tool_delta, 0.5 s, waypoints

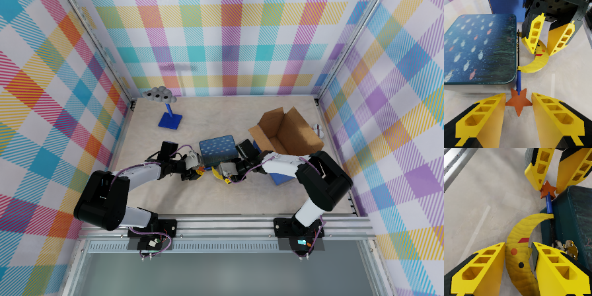R 5 809 330, -68 73 -3, -25 -20 95, 39. L -115 797 357, 76 63 19, 24 0 -97, 39. Camera 850, -1 86 51, 100 2 0

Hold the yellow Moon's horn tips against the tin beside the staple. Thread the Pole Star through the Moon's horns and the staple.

R500500500500500500461 L501500501499500501514
